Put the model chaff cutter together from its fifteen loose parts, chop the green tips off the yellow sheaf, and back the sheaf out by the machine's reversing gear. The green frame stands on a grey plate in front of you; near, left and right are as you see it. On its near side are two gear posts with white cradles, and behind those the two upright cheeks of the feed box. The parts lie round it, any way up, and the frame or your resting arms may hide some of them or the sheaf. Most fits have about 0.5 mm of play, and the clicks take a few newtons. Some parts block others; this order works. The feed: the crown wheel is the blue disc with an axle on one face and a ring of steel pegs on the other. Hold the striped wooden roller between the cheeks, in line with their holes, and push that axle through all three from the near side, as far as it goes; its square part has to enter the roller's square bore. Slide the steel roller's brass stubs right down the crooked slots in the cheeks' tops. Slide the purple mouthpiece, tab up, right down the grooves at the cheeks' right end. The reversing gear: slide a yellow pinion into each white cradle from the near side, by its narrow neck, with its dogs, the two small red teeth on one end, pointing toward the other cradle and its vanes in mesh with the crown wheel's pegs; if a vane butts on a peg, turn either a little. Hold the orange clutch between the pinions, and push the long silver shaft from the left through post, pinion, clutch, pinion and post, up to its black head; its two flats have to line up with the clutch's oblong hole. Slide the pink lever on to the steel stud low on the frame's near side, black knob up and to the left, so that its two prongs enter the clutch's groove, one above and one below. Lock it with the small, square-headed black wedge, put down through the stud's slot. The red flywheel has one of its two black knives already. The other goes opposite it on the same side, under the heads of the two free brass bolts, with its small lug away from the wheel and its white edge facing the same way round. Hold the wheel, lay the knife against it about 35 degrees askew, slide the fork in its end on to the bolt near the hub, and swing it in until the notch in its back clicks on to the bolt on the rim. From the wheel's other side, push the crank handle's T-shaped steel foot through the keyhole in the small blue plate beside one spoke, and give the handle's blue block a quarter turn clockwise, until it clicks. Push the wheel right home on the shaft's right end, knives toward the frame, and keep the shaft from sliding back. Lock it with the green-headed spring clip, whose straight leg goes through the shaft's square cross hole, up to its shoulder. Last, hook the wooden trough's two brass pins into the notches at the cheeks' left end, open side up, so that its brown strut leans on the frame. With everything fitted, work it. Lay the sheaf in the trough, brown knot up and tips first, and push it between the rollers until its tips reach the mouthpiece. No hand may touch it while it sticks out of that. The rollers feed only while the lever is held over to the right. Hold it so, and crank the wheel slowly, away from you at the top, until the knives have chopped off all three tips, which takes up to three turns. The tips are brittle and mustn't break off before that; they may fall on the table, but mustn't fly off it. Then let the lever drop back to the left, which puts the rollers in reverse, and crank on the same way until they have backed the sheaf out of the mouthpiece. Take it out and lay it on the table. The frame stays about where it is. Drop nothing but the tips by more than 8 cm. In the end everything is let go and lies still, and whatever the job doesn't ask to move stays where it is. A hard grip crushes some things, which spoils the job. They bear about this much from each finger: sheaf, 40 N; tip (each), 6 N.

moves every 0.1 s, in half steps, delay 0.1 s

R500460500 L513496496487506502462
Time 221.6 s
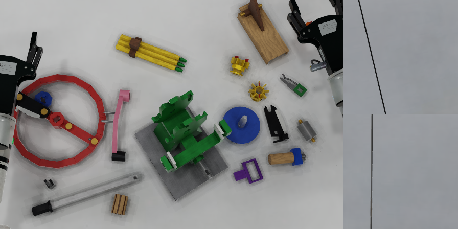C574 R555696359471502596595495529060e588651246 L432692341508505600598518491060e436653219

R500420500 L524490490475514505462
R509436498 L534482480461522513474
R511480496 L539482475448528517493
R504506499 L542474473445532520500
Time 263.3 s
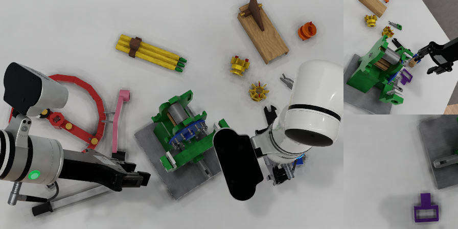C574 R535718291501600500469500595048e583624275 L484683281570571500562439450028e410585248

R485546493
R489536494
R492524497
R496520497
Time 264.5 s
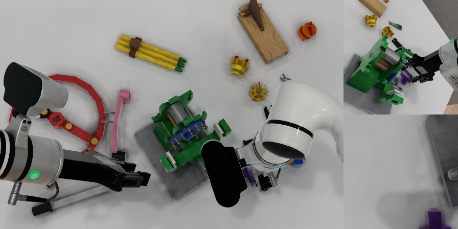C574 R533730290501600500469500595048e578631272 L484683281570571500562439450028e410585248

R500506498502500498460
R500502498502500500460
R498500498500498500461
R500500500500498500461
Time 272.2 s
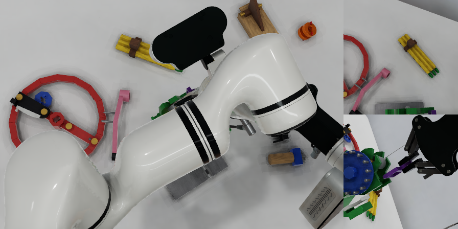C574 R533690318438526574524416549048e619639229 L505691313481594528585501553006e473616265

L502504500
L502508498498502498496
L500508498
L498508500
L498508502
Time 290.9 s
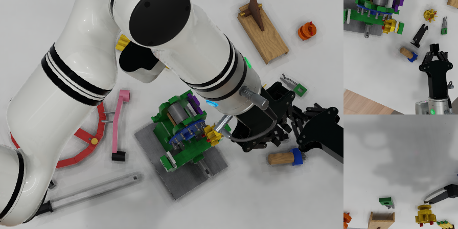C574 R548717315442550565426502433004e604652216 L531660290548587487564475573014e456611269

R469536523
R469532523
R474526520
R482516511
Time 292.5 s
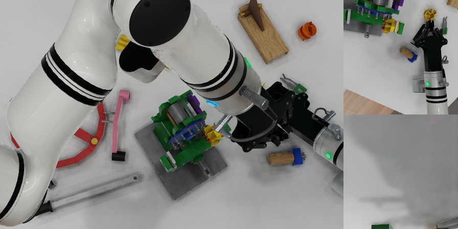C574 R539728324442550564426501433001e596655228 L531660290548587487564475573014e456611269

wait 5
R500476498498502502499
R501450496495502503499
R511444482481510513499
R521454463463520522499
R519462451457522523499
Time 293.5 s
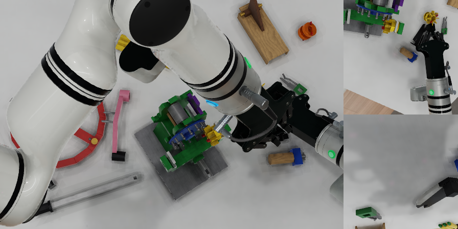C574 R537719318440553560422477442001e607648230 L531660290548587487564475573014e456611269

R519462455460522521499
R501454451459520523499
R485450448456522527499
R462442442456522527499
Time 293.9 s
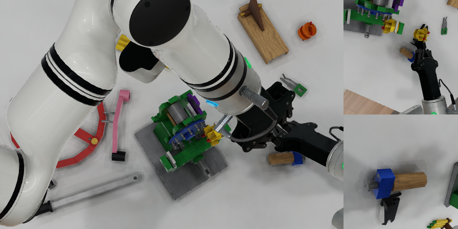C574 R535712305438560550422445471001e622631240 L531660290548587487564475573014e456611269

R447440435456522527499
R431442434458520527499
R426448436456522529499
R423466445454522530499
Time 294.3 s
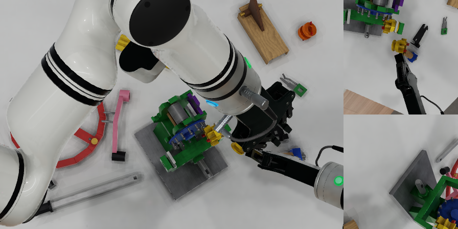C574 R523701291434563541433426506001e622623250 L531660290548587487564475573014e456611269

R423482455452522530499
R427504474451524532499e471544501
R429516487451524532499e467554494
R448526495459520525499
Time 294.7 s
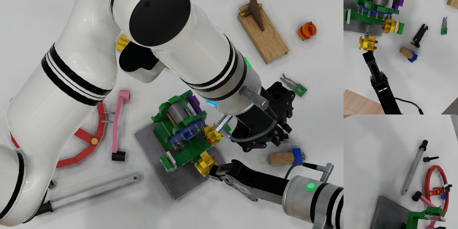C574 R508701284426560531455422544001e617628252 L531660290548587487564475573014e456611269

R458520496470514519499
R480512500486508510499
R494502501
hold
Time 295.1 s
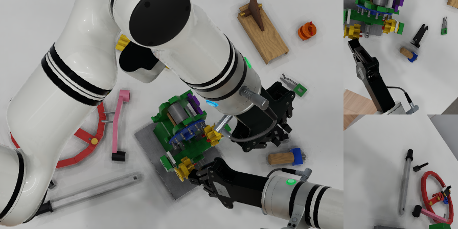C574 R503704284423557528465426557001e614633252 L531660290548587487564475573014e456611269

hold
hold
R497498506493498495499
R495498507486498489499
R494494513495498493499
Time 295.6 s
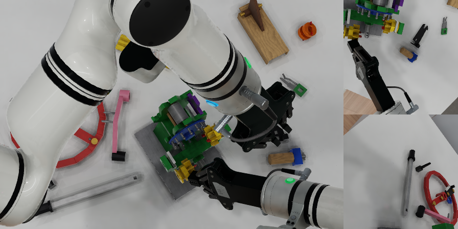C574 R503704284425562524463431562001e613631255 L531660290548587487564475573014e456611269

R494494511
R496500509
R494500509
R494500509
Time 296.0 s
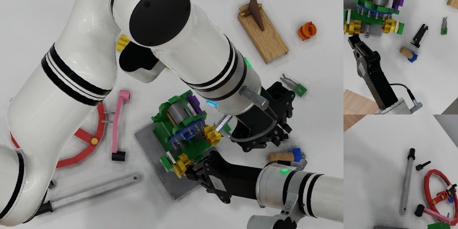C574 R502704286425562524462431561001e611628260 L531660290548587487564475573014e456611269

R494500509
R497500506
hold
hold
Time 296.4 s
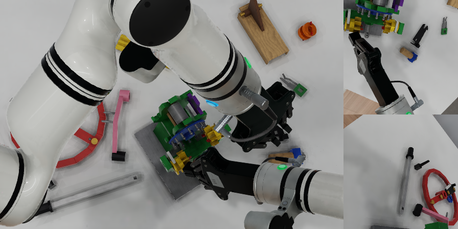C574 R501703287425562524462430561001e610628261 L531660290548587487564475573014e456611269

hold
R497500504
R495500507
R495502507
R497502508
R497502508
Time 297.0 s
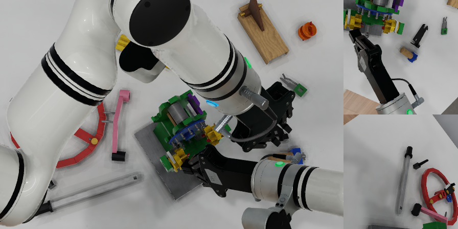C574 R500704288425562524462431561001e609628262 L531660290548587487564475573014e456611269

R495504507
R495504507
R495504507
R497502504
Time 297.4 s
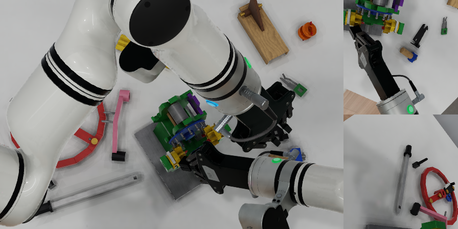C574 R499704289425562524462431561001e607627262 L531660290548587487564475573014e456611269

hold
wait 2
R500500502498500500514
R500500502498500500506
hold
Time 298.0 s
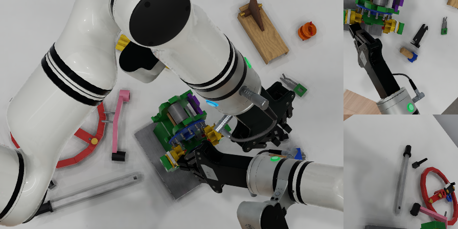C574 R499704290425562523462431561008e607627263 L531660290548587487564475573014e456611269

hold
hold
hold
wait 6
R515488495 L478514498499492504514
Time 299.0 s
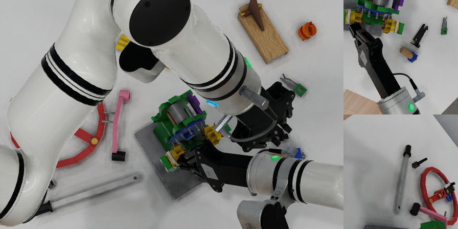C574 R499704290425562523462431562004e608626263 L531660290548587487564475573014e455613268

R528476491 L454528494499484508514
R550474515494516509500 L419548487497474516509
R566476541486532520500 L399560484494466519500
R578494551479544527500 L389566482494464519500
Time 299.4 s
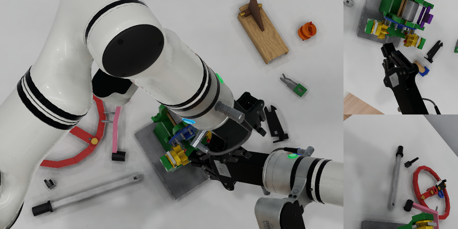C574 R507698293423558529474431568004e614626256 L517668288541591493552483584028e446618265

R577504557476550532500 L390566480496464520500
R572518552473552534500 L390566480494464519500
R563522546473552534500 L392566480494464519500
R559524543473552534500 L390566480494464519500
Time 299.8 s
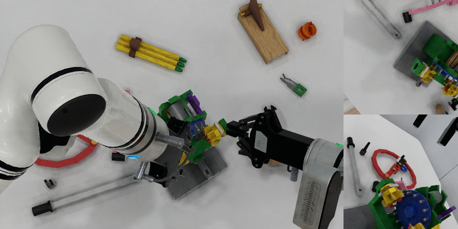C574 R522700305425546548516443581004e620634239 L495682284529596499529492595028e434626257

R555524543473552536500 L392566478494464519500
R555528543473552536500 L390566478494464521500
R555530545475552536500 L393564476494464521500
R557532545475552534535 L393564476492462519500
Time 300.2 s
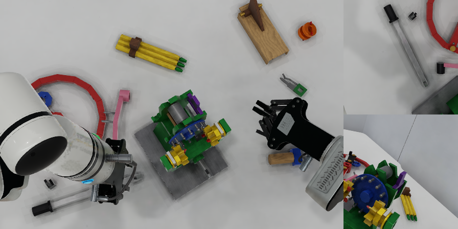C574 R534704316436538566558467575004e615644226 L473695280514599502504498600028e425632247

R557534545475552536535 L393566476492462519500
R556536547475552536524 L390566478494462519500
R556538549475550534507 L393564476494464519500
R556538549475550536500 L412552480495470515500
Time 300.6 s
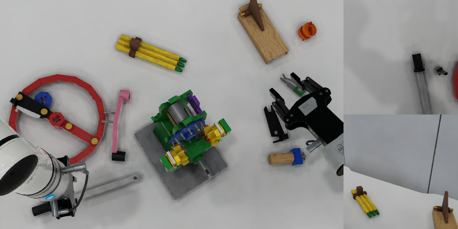C574 R547711326454537581586497550038e605651220 L451708276500600500477500597028e419635238

R556540549475550536500 L436540484496476511500
R556542549475550534500 L467522492497488506500
R551538552475550534500 L489508496
R534532539480540531500
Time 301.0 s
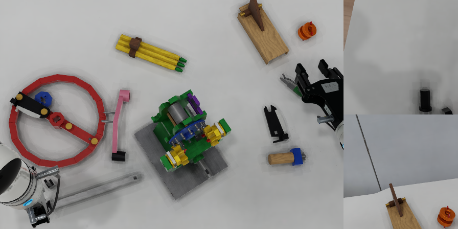C574 R562719338477543587596525513039e594656221 L442713275495600498468501595028e417636234

R515524527485528524500
R506514513492512513500
R493504503
hold
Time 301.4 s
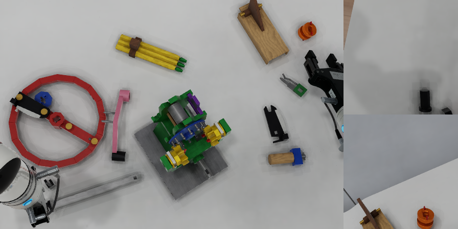C574 R564722341482547586593536500039e587658223 L442713275495600498468501595028e417636234

hold
hold
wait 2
R498504524 L494520497
R496508546 L487540494
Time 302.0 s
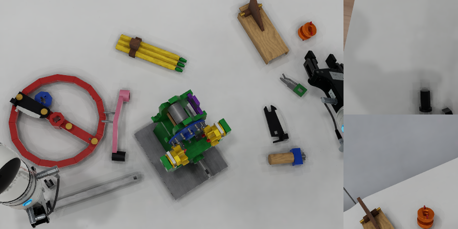C574 R564723343482547586593536499039e587657226 L442714275495600498468501595028e417637233

R494506556 L483550491
R495508550 L485546493
R494508542 L489538494
R498506534 L495532495
